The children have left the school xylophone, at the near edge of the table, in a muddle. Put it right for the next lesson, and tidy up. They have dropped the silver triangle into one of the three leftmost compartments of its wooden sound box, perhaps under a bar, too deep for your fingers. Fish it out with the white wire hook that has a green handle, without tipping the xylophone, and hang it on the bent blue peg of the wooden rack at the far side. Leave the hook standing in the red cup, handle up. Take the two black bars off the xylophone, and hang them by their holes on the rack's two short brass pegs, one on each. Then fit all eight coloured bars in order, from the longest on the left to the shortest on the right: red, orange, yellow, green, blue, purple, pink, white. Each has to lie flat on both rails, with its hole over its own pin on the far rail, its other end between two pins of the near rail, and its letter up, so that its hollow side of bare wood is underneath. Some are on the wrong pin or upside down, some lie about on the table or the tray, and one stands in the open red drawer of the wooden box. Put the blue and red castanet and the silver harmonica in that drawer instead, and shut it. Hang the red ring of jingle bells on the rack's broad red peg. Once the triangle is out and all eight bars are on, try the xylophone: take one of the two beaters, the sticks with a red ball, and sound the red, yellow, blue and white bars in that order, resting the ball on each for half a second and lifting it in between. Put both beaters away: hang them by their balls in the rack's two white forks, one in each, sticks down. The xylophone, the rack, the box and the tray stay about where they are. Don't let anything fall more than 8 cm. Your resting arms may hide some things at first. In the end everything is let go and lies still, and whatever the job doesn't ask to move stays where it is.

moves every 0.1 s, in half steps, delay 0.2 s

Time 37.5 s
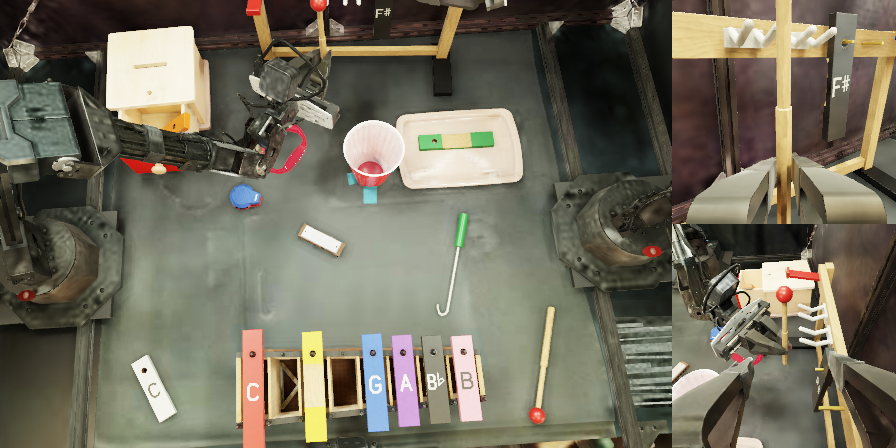C573 R522638379406535492492500600059 L492677380550500587414502550009

L496504504
L498504502
L496502504
L496502502
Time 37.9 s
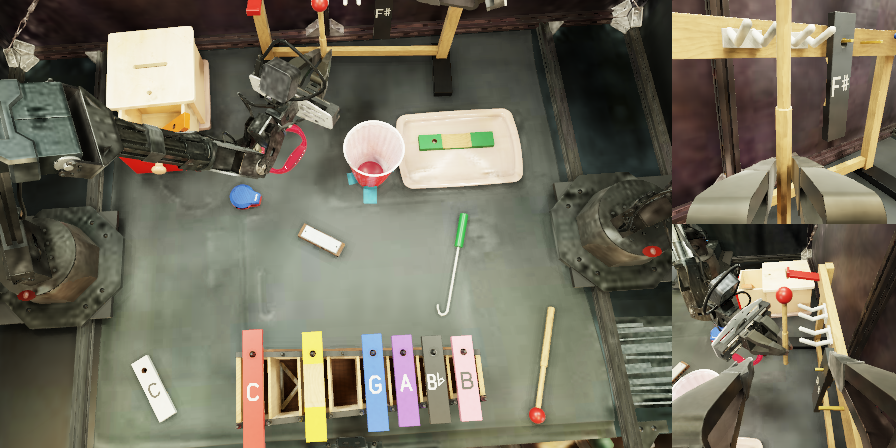C573 R522638379406535492492500600059 L492677380551500586414501551009

hold
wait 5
L501500508
L500498518
L499500528
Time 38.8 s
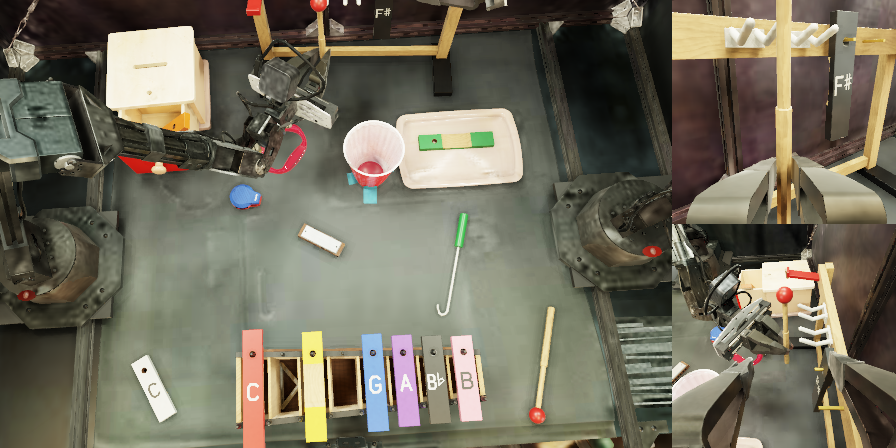C573 R522638379406535493492500600059 L491677381550500586414500550010

L499498536
L504496539
L504498539
L506496527
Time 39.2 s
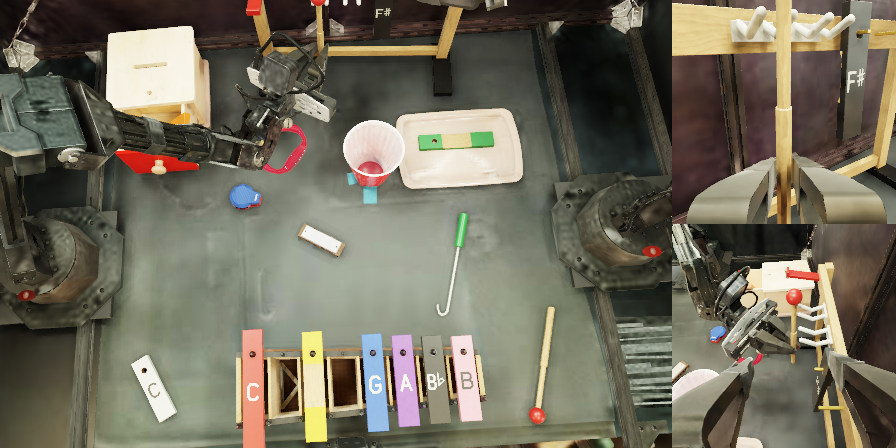C573 R522638380406535493492500600059 L490678385550501586414498550010

L506500521
L509504515
L509506515
L509500511
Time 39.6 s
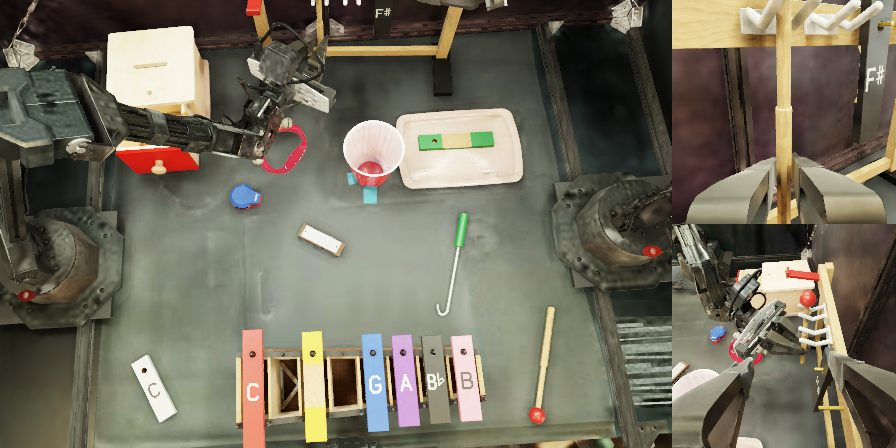C573 R522638380406535493492500600059 L490680389550501586414498550009

L507500511
L507502507
L505504507
L505500507
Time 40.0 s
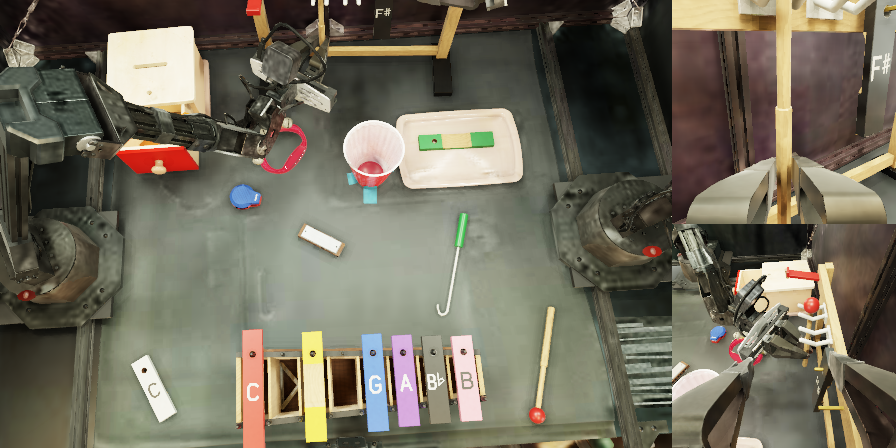C573 R522638380406535493492500600059 L491682390551501586414498551010

L506496505
L506494503
L508494501
L508494501
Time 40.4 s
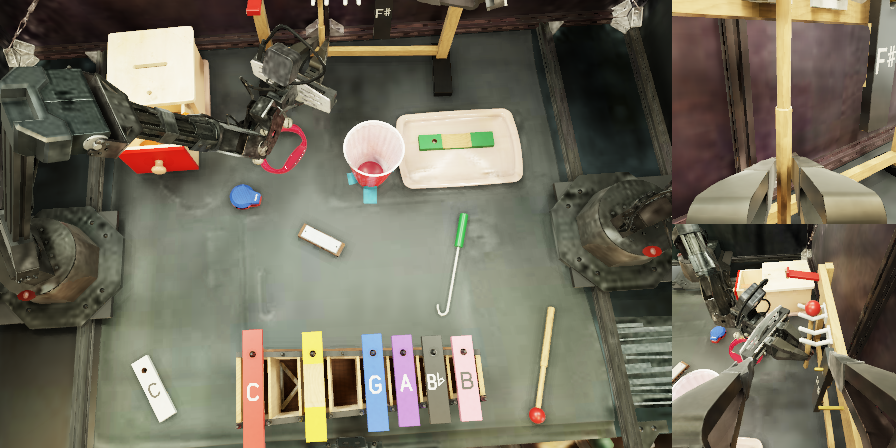C573 R522638380406535493492500600059 L490683391550501587413498550010

L508492501
L506494501
L504496500
hold
hold
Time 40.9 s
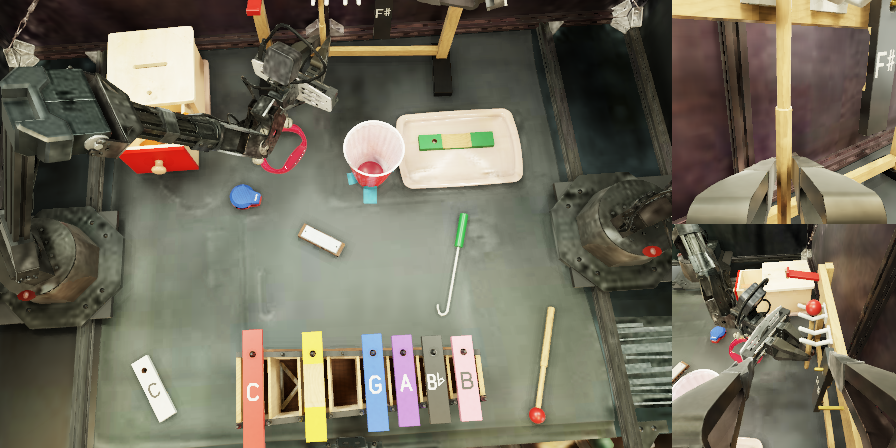C573 R522638380406535493492500600059 L491683391550500586414499550010

hold
L500500500500500500517
L500500500502500500517
L500500500502500500513
hold
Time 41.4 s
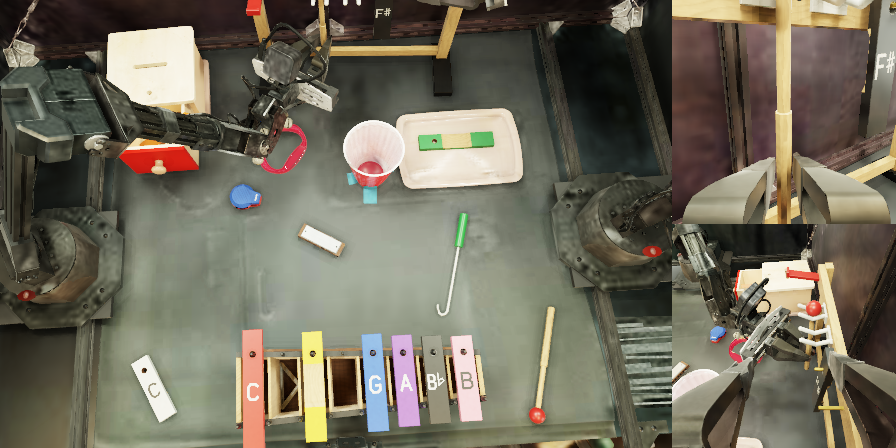C573 R522638380406535493492500600059 L491683391550500586414500550018

hold
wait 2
L489502485
L481500468
L474500451496504502500
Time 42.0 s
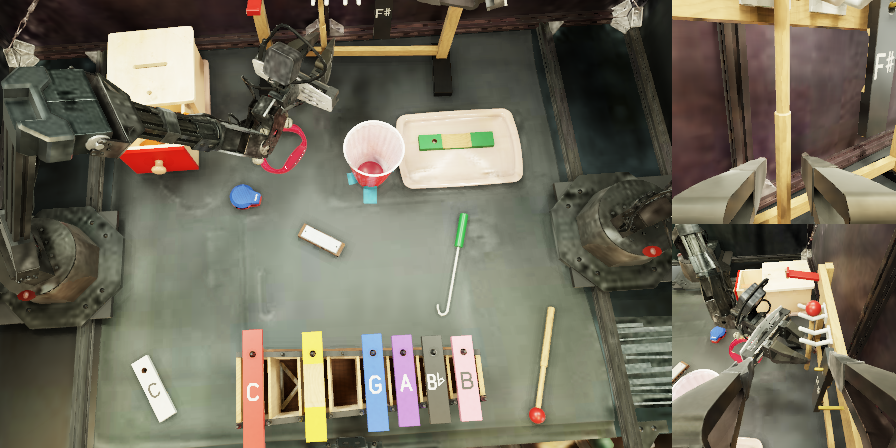C573 R522638380406535493492500600059 L491683391550499586413499550025

L473490443492506501500
L478478454480514500500
L485472462470518499500
L491468471464522497506
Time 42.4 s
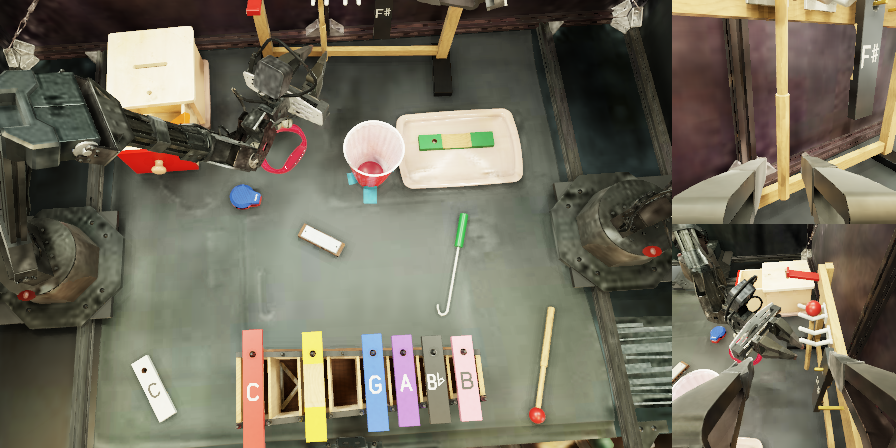C573 R522638380406535493492500600059 L488684384553503585415500553025

L488468477462520498506
L484474478462520502507
L484476472461520504500
L485484466461518508505
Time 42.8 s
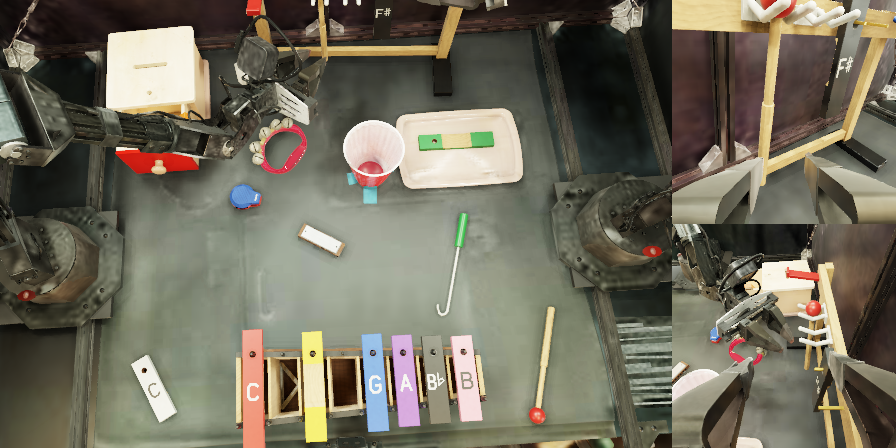C573 R522638380406535493492500600059 L488679379563519575423515562031

L485488464461518512500
L486494461462516517500
L486496461464516519500
L490496461466514523500
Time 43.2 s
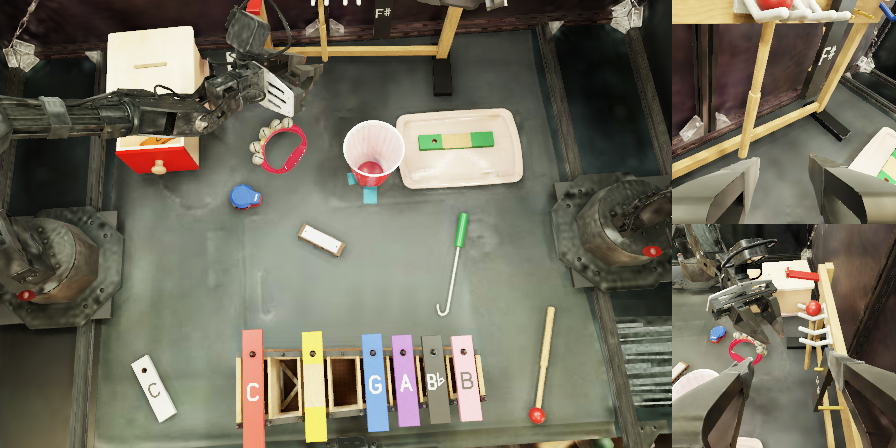C573 R522638380406535493492500600059 L486677373570540560429527565036

L491498465469512527500
L491504469471508529500
L492508473473506532500
L492512477477504536500
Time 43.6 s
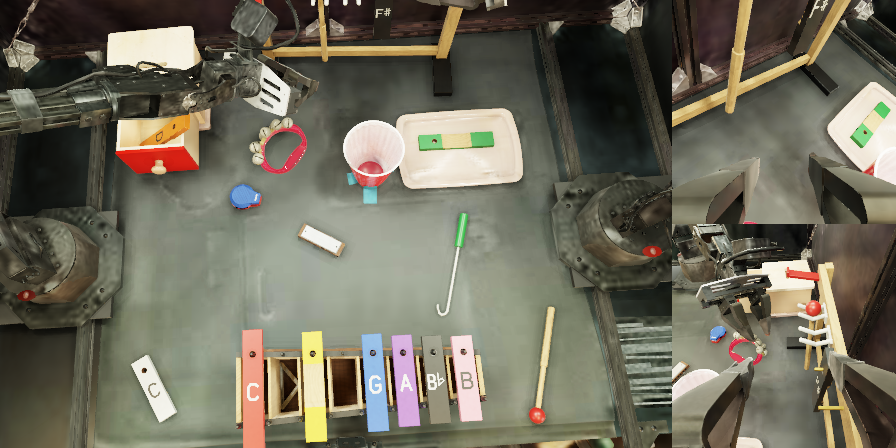C573 R522638380406535493492500600059 L484678365566561543430531564036

L494518477478502538500
L496530482480500540500
L498532482482500541500
L499520488487500527500
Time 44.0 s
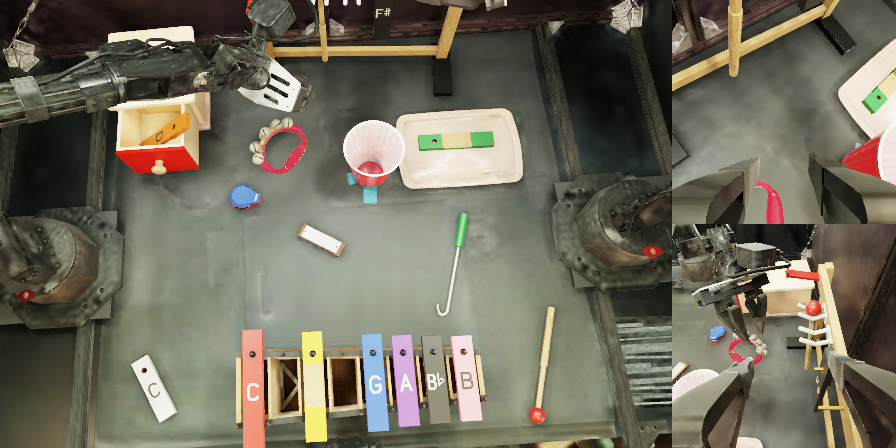C573 R522638380407535493492500600059 L482681361552580532424525560036

L499518488492498525500
L499518490492496523500
L499518488492498525500
L501512490494500520500
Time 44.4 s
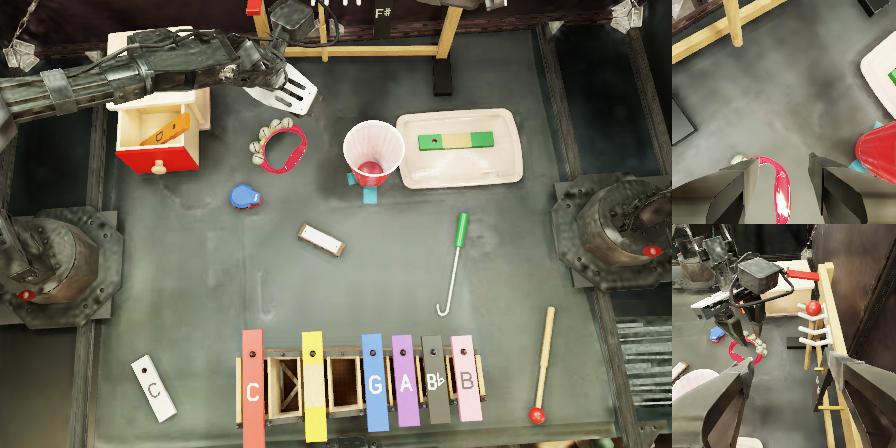C573 R522638380407535493492500600059 L481685359536590526420515557036

L501512492496498518500
L501512490496498520500
L499514488496496522500
L499510490496498518500
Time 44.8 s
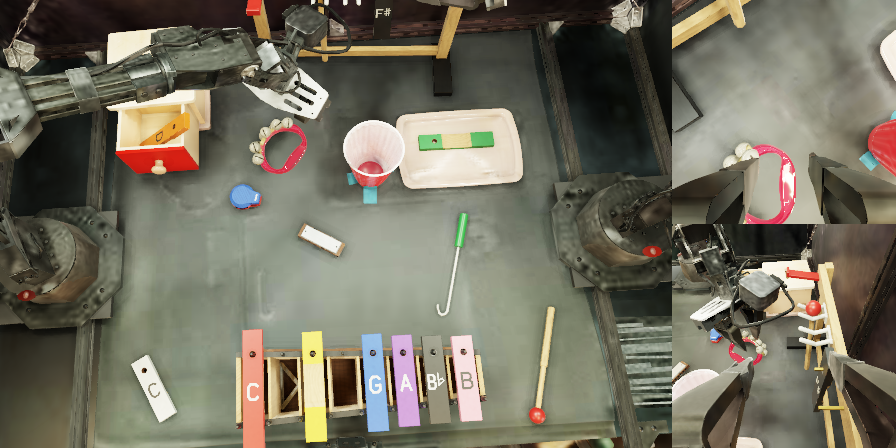C573 R522638380407535493492500600059 L481688358524594523417507556036

L501504494499500510500
L502498498
L502498498
L502498496
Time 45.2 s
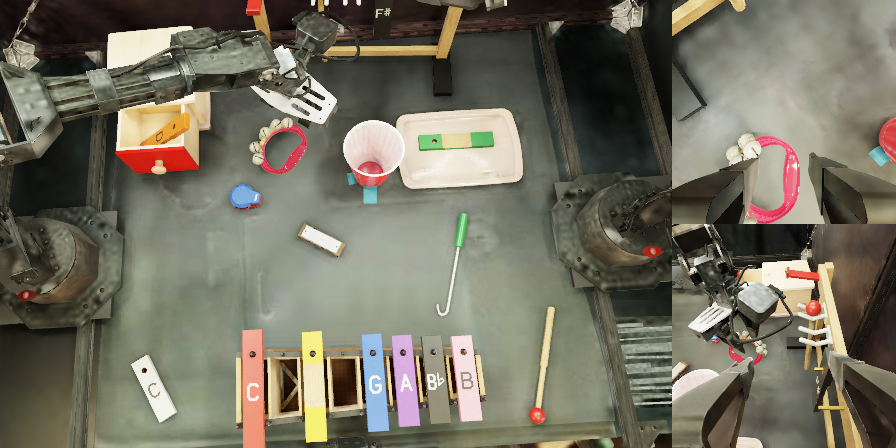C573 R522638380407535493492500600059 L481690357515596522416501555036

L504498496
hold
hold
hold
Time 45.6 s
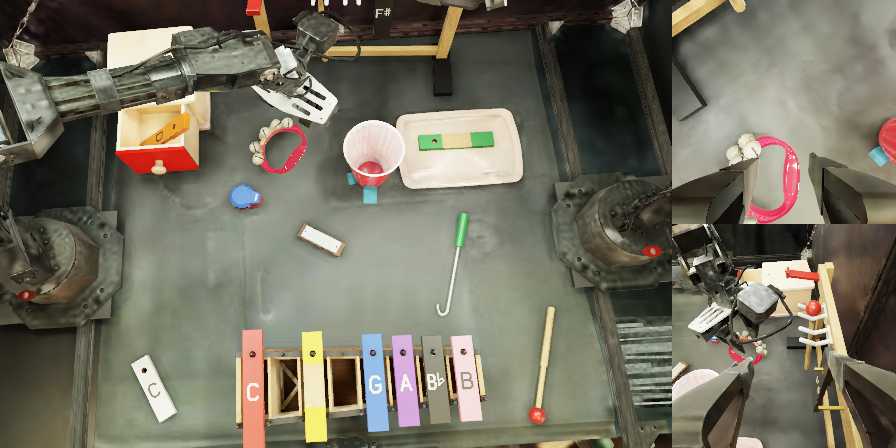C573 R522638380407535493492500600059 L481689357515596522416500555036

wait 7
L490518479
L480538458
L471548441
L471540445
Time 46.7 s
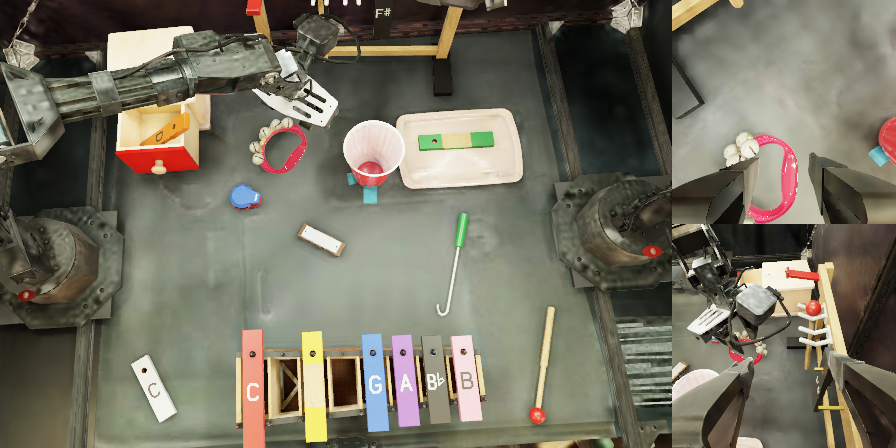C573 R522638380407535493492500600059 L480692355514596522416500554036

L472534451
L475536462
L481538470
L486530481
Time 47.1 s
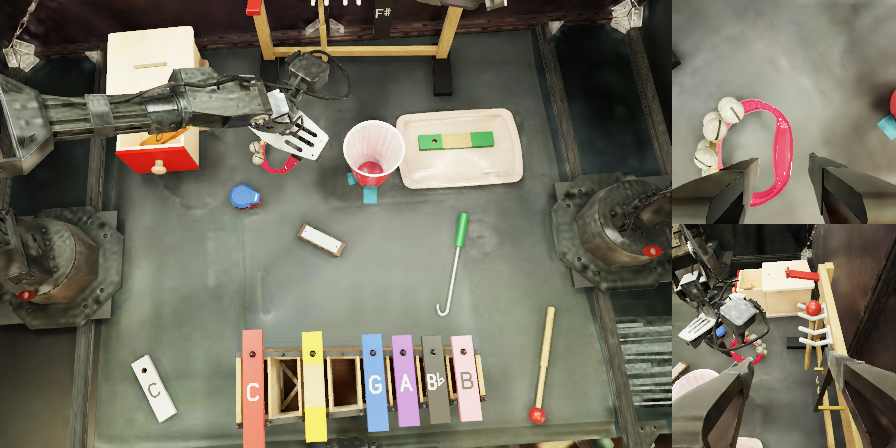C573 R522638380407535493492500600059 L477700346514596522416500554036

L491528491
L490528499
L492530501
L488524499
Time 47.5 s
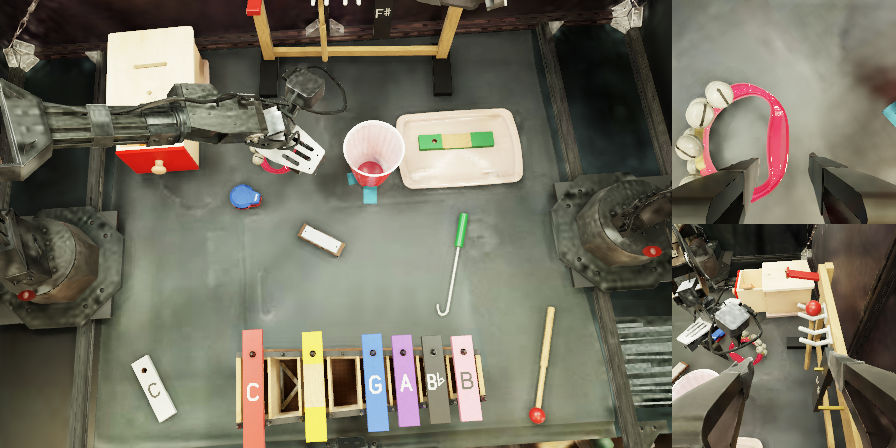C573 R522638380407535493492500600059 L476704344516596523416501555036

L488524501
L488526501
L490528501
L490528503
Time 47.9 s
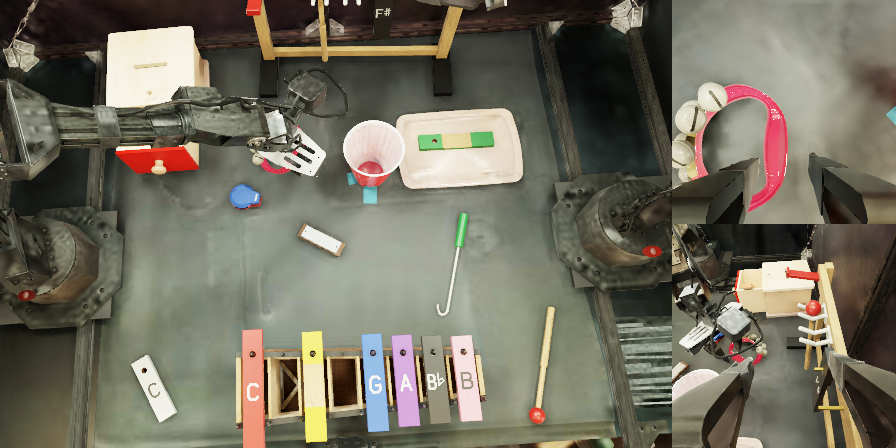C573 R522638380407535493492500600059 L477706344516596523416501555036

L488522501
L488516501
L486514501
L486512501
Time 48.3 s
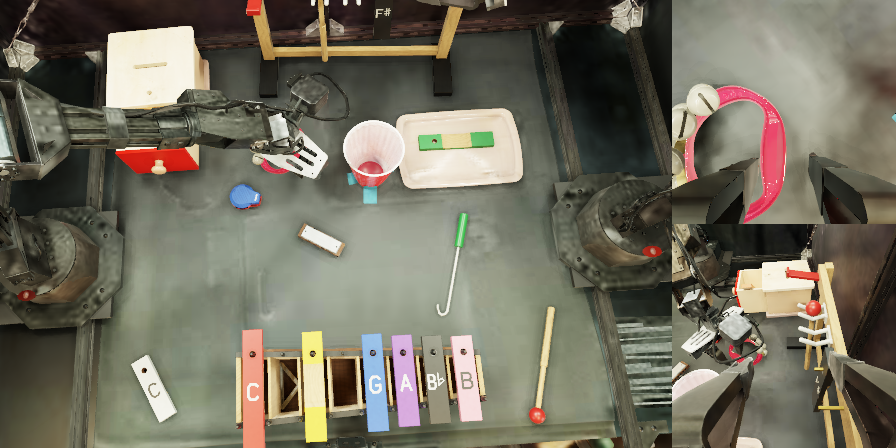C573 R522638380407535493492500600059 L477709344516596523417501555036

L486512501
L486510501
L488510501
L492506501
L496502502
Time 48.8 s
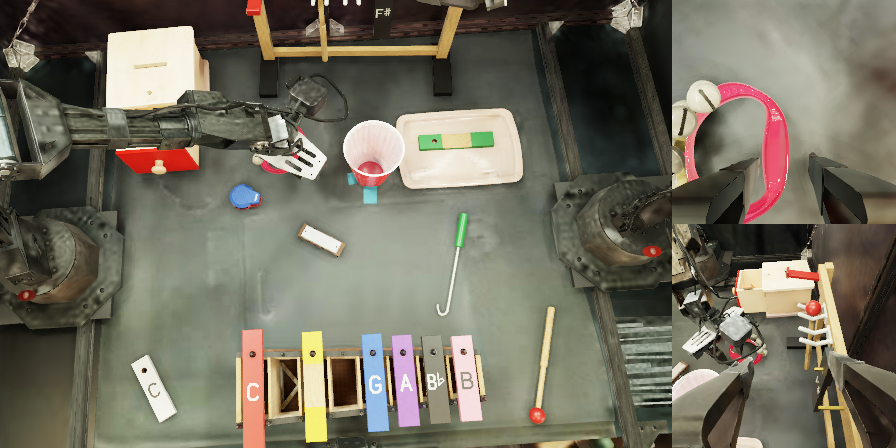C573 R522638380407535493492500600059 L476710344515596522417501555036

hold
hold
hold
L498502500498500500464
L498502500498500500464
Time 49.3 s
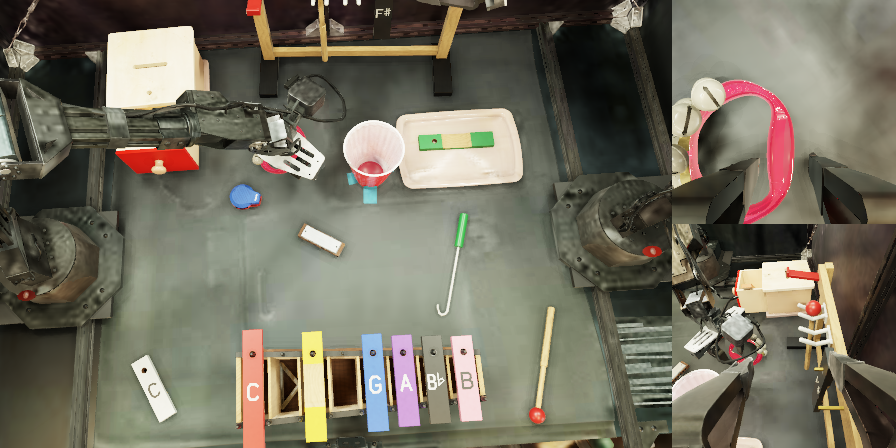C573 R522638380407535493492500600059 L476710344515596522416500555036

L500500500500500500478
L500500500500500500483
L500500500500500500483
L502498500500500500483
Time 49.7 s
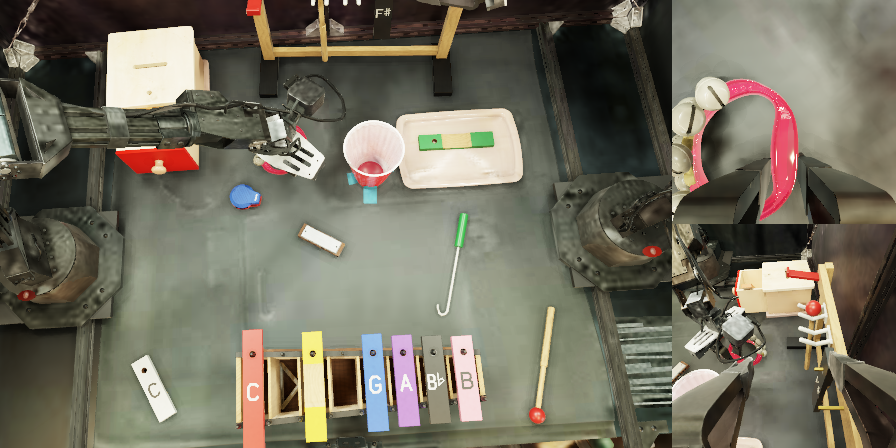C573 R522638380407535493492500600059 L475711344515596522416501554018

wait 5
L502482500
L500462500
L504444502501500484490
L512426505503500470490
L509428507504500458490
L505438507504500454490
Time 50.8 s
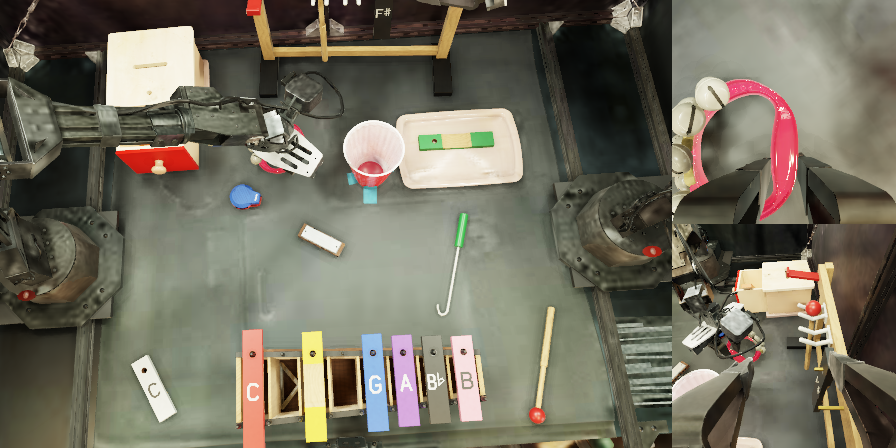C573 R522638380407535493492500600059 L475706344517596521416503554018

L503442508506498452490
L503444508508496453490
L503442506512496453490
L503442508514494453490
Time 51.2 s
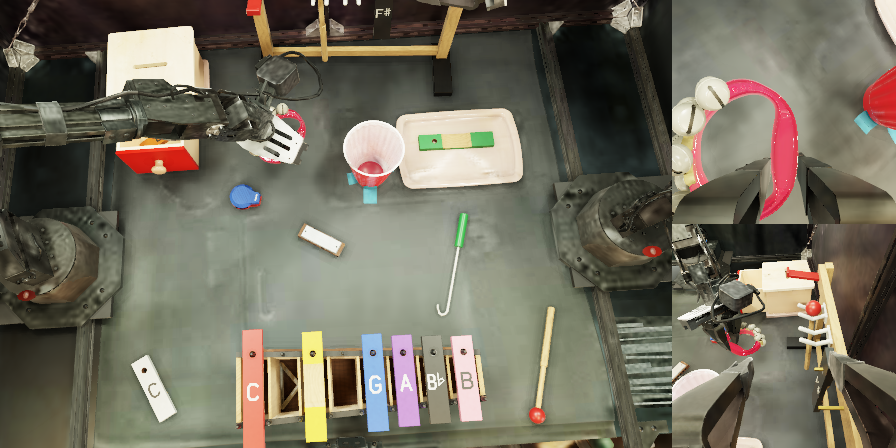C573 R522638380407535493492500600059 L476697345541588523419523554018

L503442506518494455490
L501440510520494458490
L501438508522494458490
L501438508524492458490
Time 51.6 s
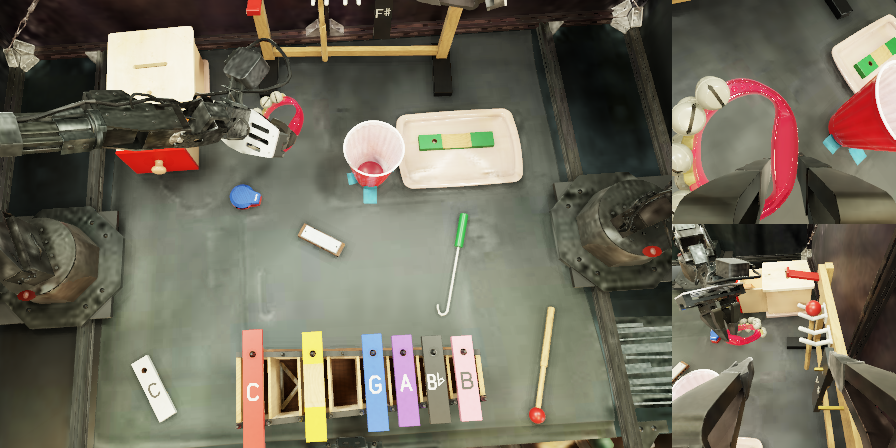C573 R522638380407535493492500600059 L477688346561573532425539554018

L499440508528490462490
L499440508528488462490
L502438504529486465490
L500438504531486469490
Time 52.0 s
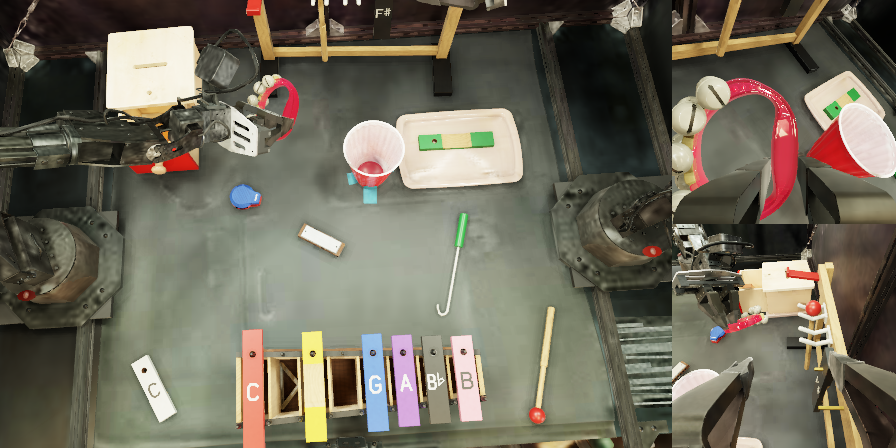C573 R522638380407535493492500600059 L477678349574551544433547557018

L500438502533484471490
L498440504535484473490
L497444506536480477490
L497452510536478483490
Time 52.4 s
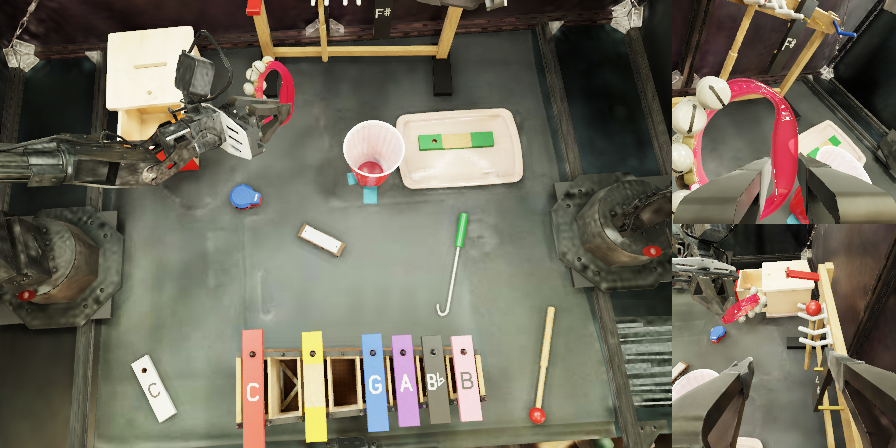C573 R522638380407535493492500600059 L477667350576527559437549560018

L497464514533474489490
L496472522533470491490
L499478530531468493490
L499480534530466497490
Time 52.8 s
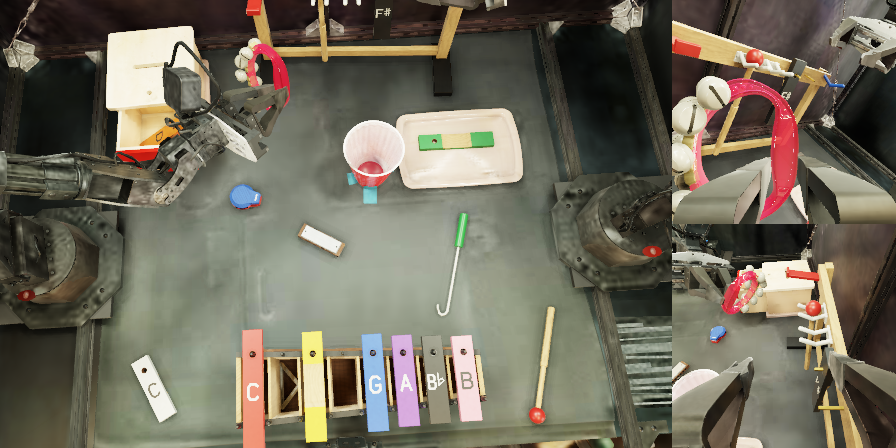C573 R522638380407535493492500600059 L476660353568507573432543560018

L499486534530464499490
L499490534528464499490
L501492530528464501490
L501490528526466500490
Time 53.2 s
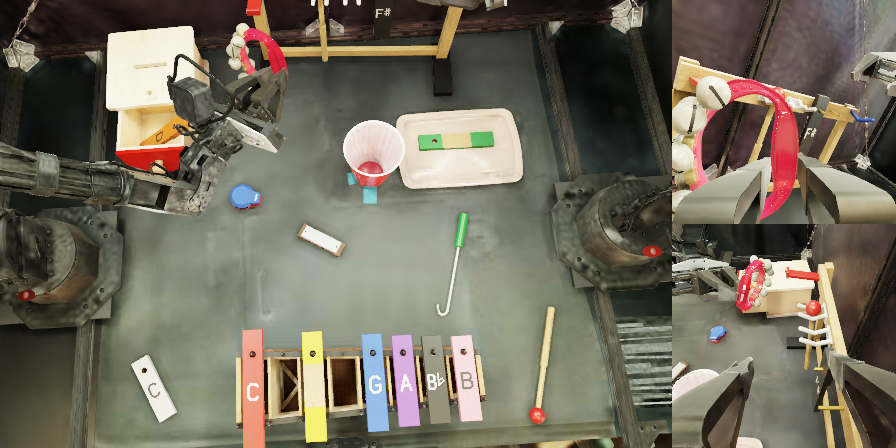C573 R522638380407535493492500600059 L475658360551493586421535550018

L503492516518478500490
L501492510516480499490
L501492510516480499490
L501494512514478499490
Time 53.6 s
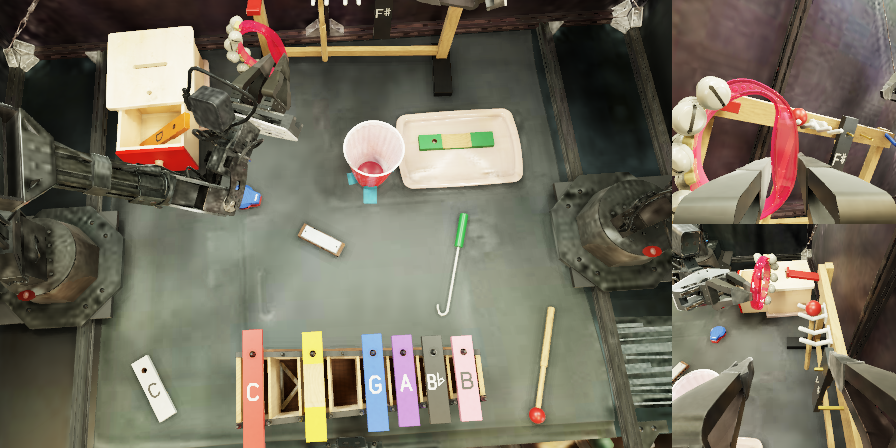C573 R522638380407535493492500600059 L475658365535482592412528539018

L501492508512484499490
L501492508512484499490
L499492510512480499490
L499492510512480497490
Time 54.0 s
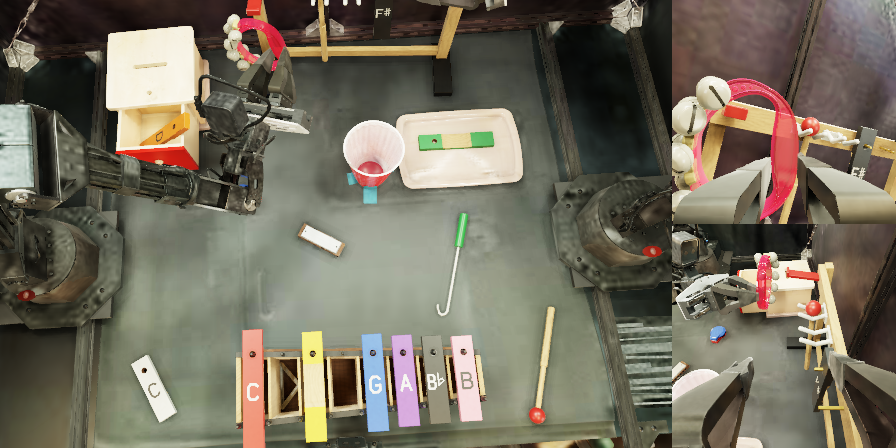C573 R522638380407535493492500600060 L474657368524475594408526530018

L500492504510488499490
L500492502506494499490
L498492500
L498492500
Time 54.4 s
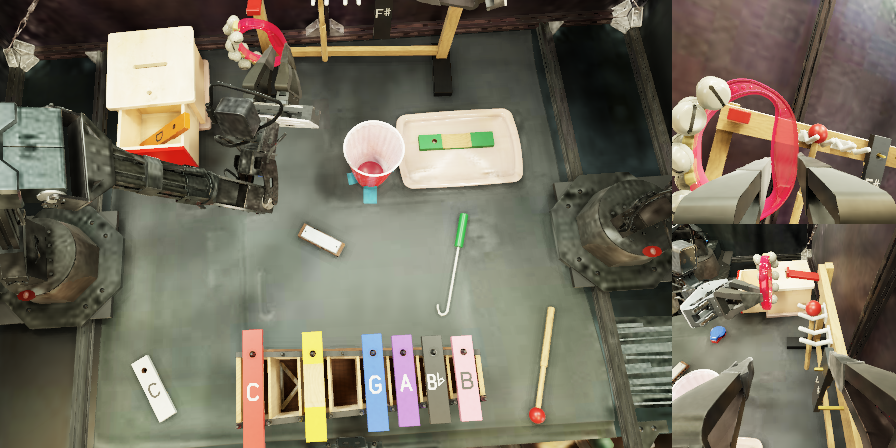C573 R522638380407535493492500600060 L475657369515470594406526523018

L498492500
L498492500
L500492500
L500494500
L500496500
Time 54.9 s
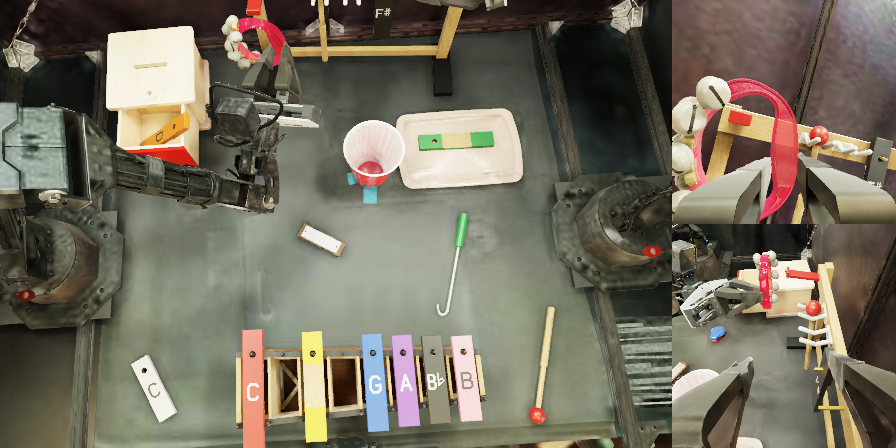C573 R522638380407535493492500600060 L474657369514470594406526523018

hold
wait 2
L501494512
L502492526
L500492540
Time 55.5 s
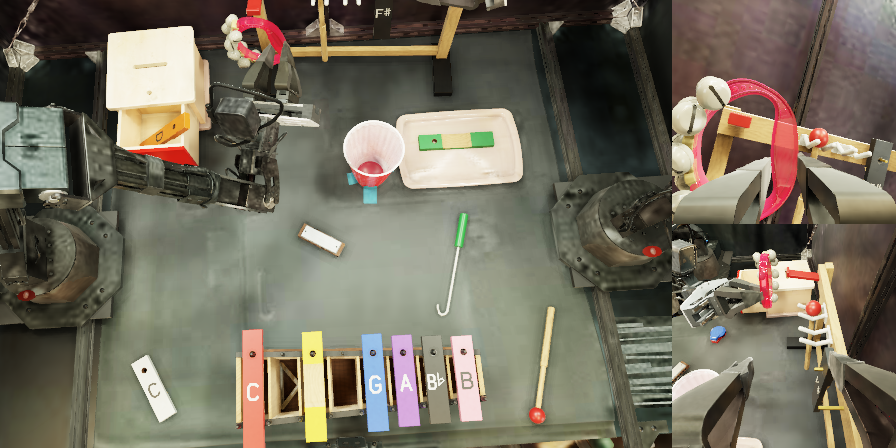C573 R522638380407535493492500600060 L474656369514469594406525523018

L500494546
L500496546
L502500544
L503504528
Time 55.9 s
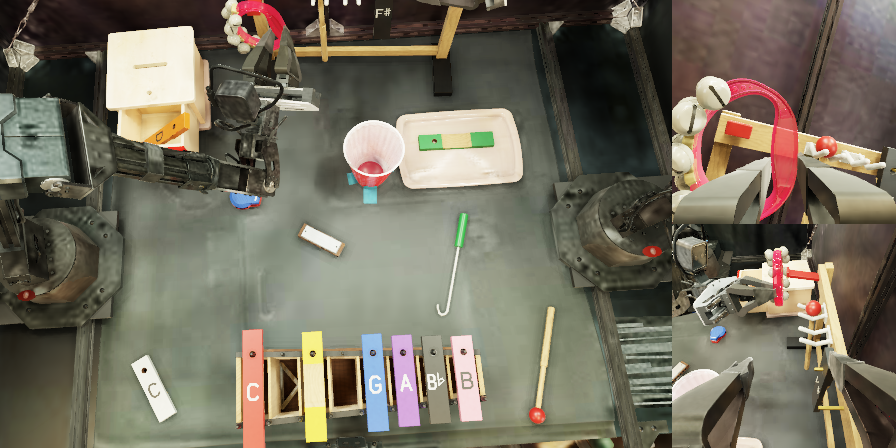C573 R522638380407535493492500600060 L474655376514469594406526523018

L506508525
L508508525
L506508525
L506510521
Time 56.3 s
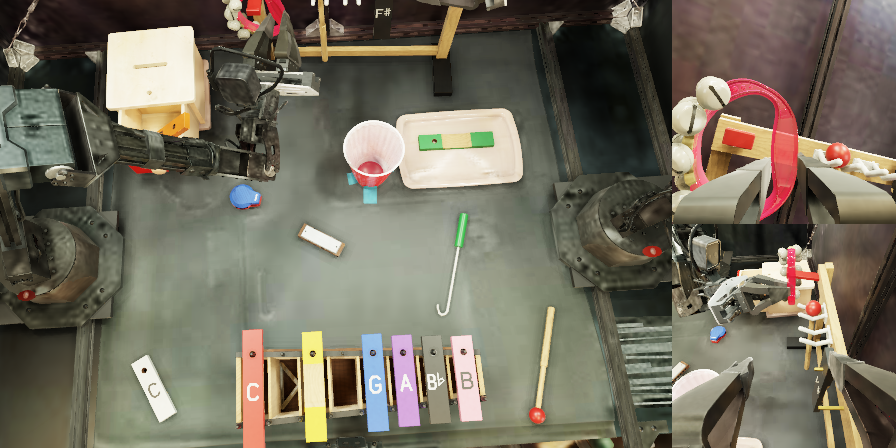C573 R522638380407535493492500600060 L474655382514469594406525522018

L509512515
L511512515
L509510511
L505514509
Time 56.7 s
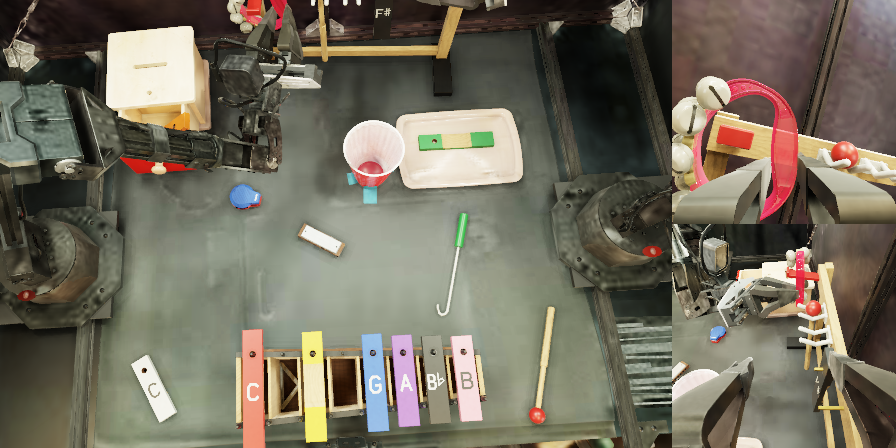C573 R522638380407535493492500600060 L475656385514469594406525522018

L506518505
L506516505
L504510504
L502506502
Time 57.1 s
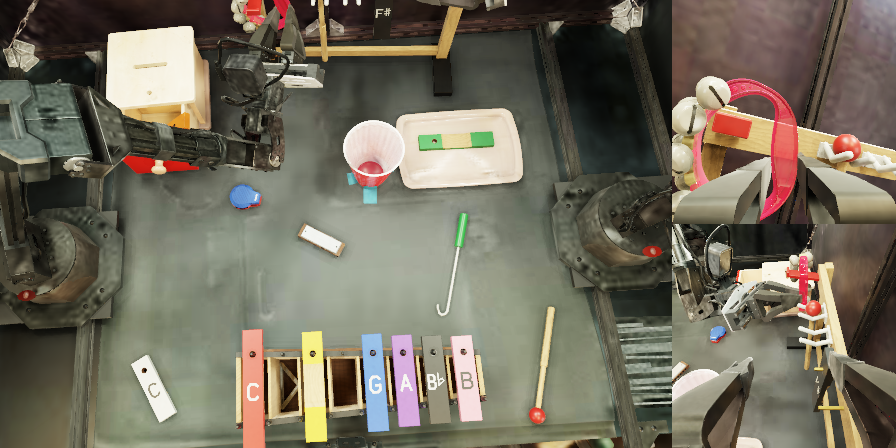C573 R522638380407535493492500600060 L475658386514469594406525523018

L502504500
hold
L502504500
L502504500
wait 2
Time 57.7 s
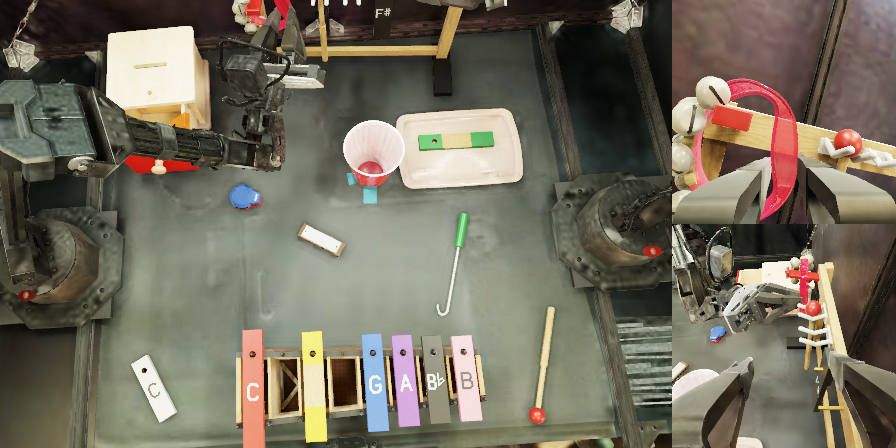C573 R522638380406535493492500600060 L476659387514469594406525523018

hold
L500502500500500500526
L500502500500500500526
L500500500500500500520
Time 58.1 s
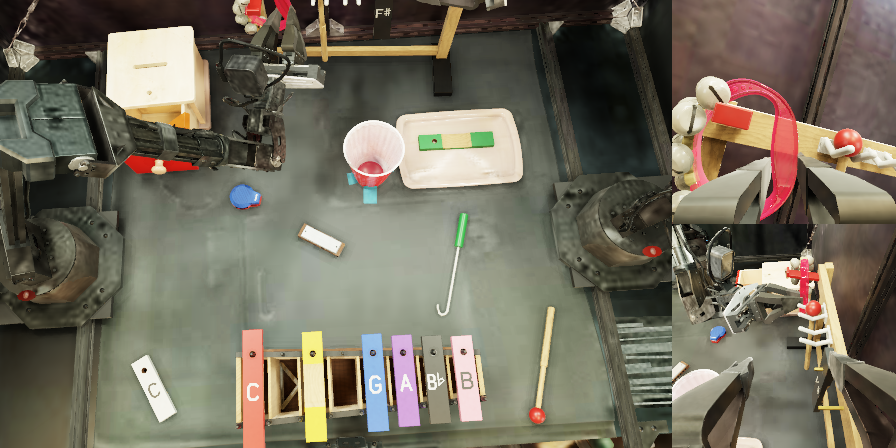C573 R522638380407535493492500600060 L476659387514469594406525523020

hold
hold
hold
hold
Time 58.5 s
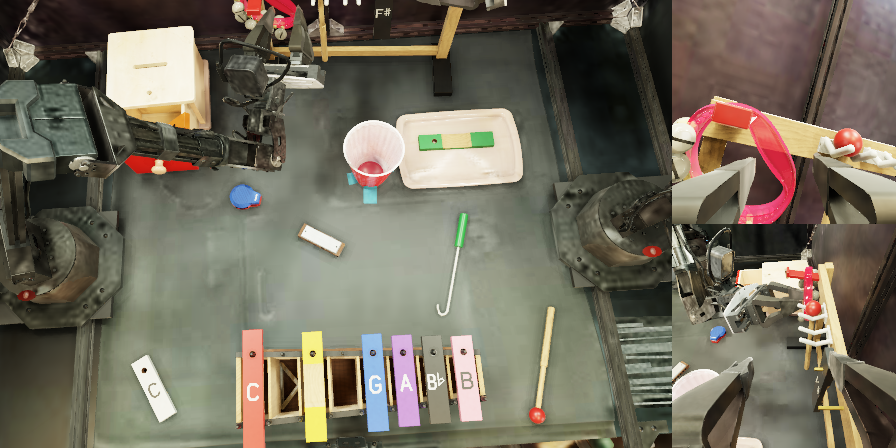C573 R522638380407535493492500600060 L476659387514469594406525523042

R500506478488500495500 L498506482
R502510460475502488500 L495512465
R504514440465502483492 L491516449
R501518426464500481492 L488516439
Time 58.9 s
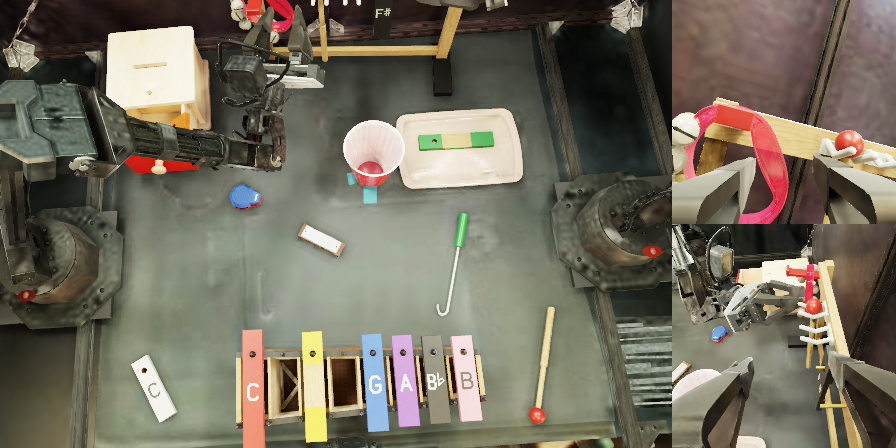C573 R522638379407536492493504600060 L475659386513468594406526522042

R502520430466500481491 L467490449
R502520436470500481495 L447462461
R503516446475500484500 L444450473
R503516448477500484494 L442446479498502498500
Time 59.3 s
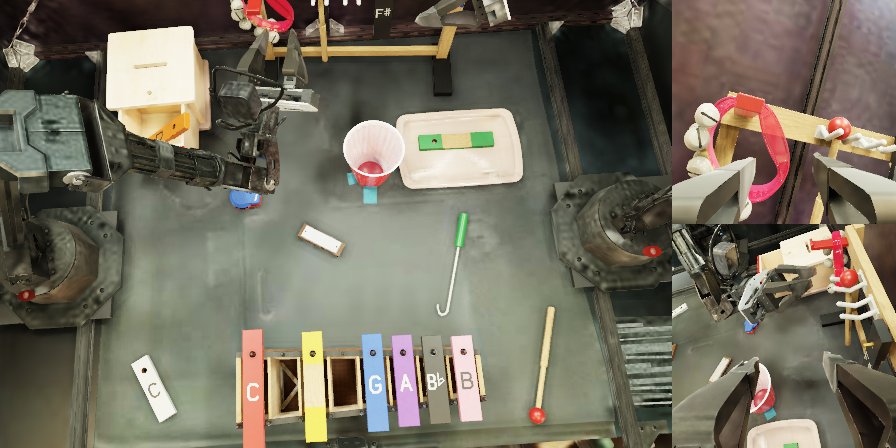C573 R522641368411543485497526596050 L472660377515469594406525523042

R503516450477500484494 L440446480496504496500
R503516450475500484500 L438442480496506496500
R502512462485500489500 L457462486496506498500
R502514452481500484500 L466470497488516497500
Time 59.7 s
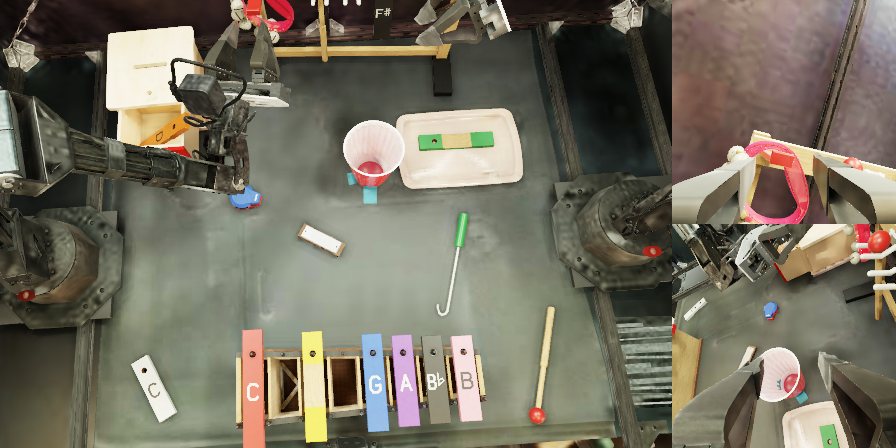C573 R523643361415549480502541591043 L463650374515469594407528524042

R504518440474502478500 L471472507478526498500
R505522428470504473495 L481478514472532497500
R505524426471504471495 L492490517472534501500
R505524426473504469500 L501498514471536505500
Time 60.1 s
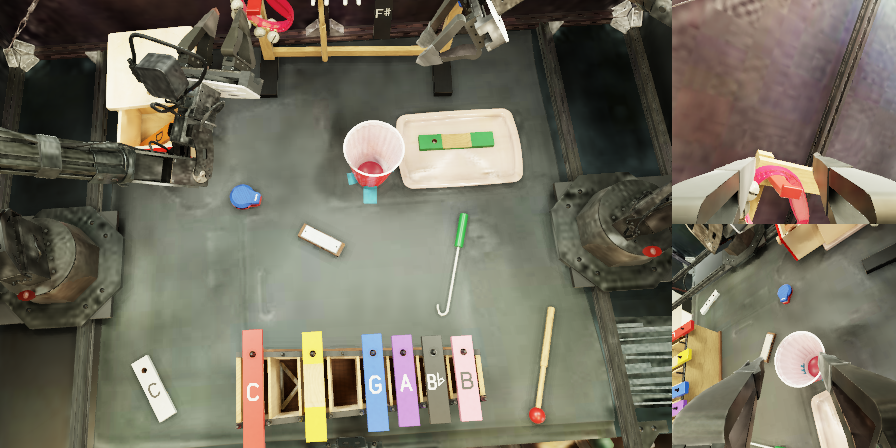C573 R523645353420554475509553584042 L458643374524476594411533532042

R507524428475502470500 L499502510471536509500
R507524428477504470500 L493502505471534513500
R509524426477504468500 L490504499470534517500
R509524428479504466500 L483506492472532522500
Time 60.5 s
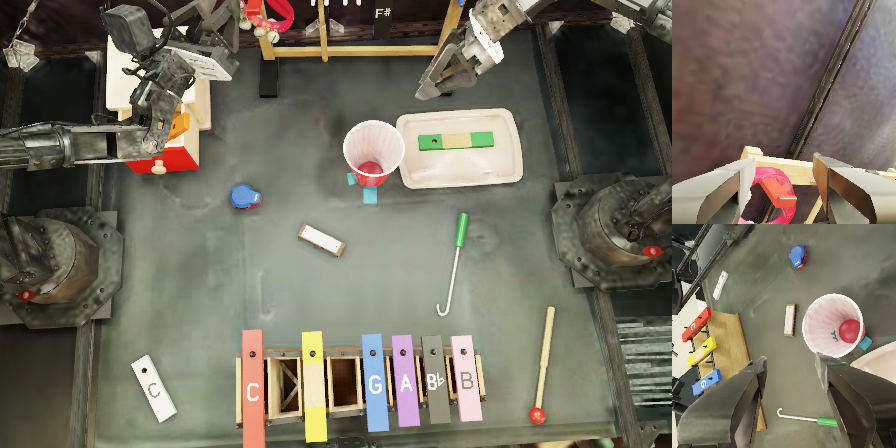C573 R524648341429563467523564573039 L457640377544492589419539544042

R509524428481504466500 L477510490474530526500
R506524430485504466500 L469510485473526530500
R506522430487504467500 L463508485475522534500
R506522430489504467500 L456506480475518536500
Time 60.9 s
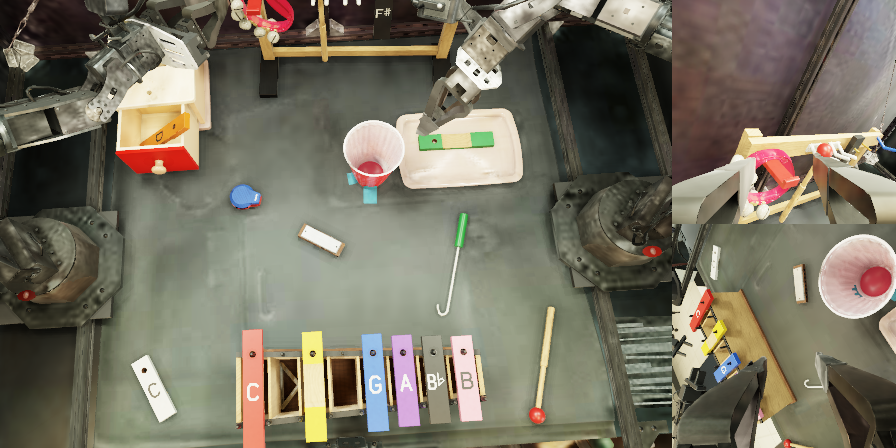C573 R525651328441571460540568562039 L454641376560513579423538552042

R506520432491506467500 L450508479475514536500
R504520434493506467500 L444510479474508538500
R504520434495506467500 L440514478476508542500
R502518436499506470500 L438512476476506540500
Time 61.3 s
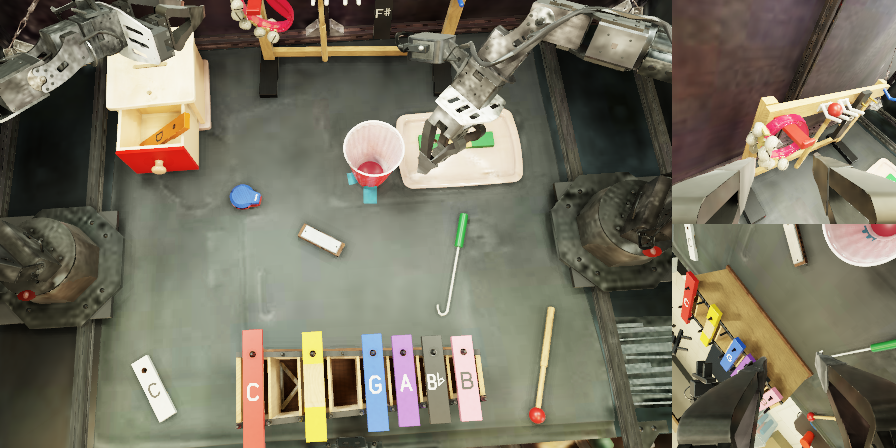C573 R527655316455578457557563553039 L446642372563538568422531555042

R502518436501506470500 L438512476476502538500
R502518434503506470500 L440510472476500538500
R502518436505506470500 L440510472475500536500
R502518436507508470500 L440508472475498534500
